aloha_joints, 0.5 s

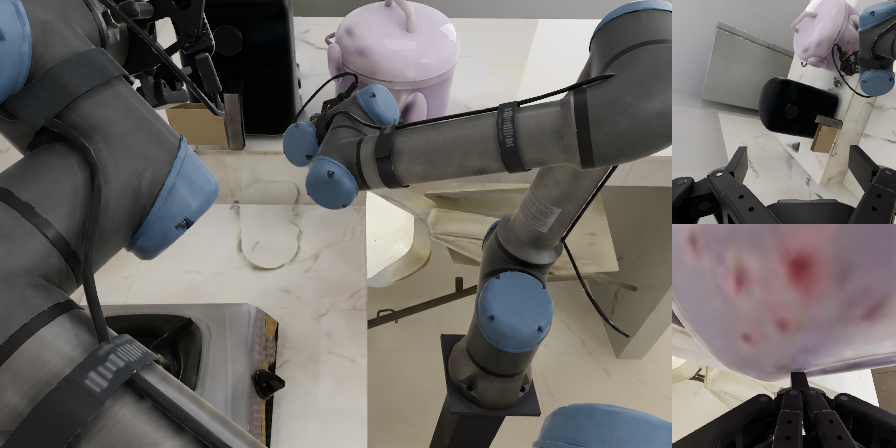R joints -105 -82 -122 -109 38 73, 161 -704 70, -61 -65 -45, -58 -2 82, 0. L joints -118 -116 -40 -73 34 113, 470 -344 490, -7 -91 -42, -30 42 -86, 88. Camera 279 197 761, 1 -69 -73, -100 -2 0
[-2.057, -2.025, -0.697, -1.269, 0.585, 1.973, 1.00, -1.836, -1.432, -2.128, -1.898, 0.658, 1.267, 0.00]

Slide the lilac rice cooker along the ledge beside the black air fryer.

[-2.057, -2.025, -0.697, -1.269, 0.585, 1.973, 1.00, -1.861, -1.448, -2.105, -1.880, 0.636, 1.238, 0.01]
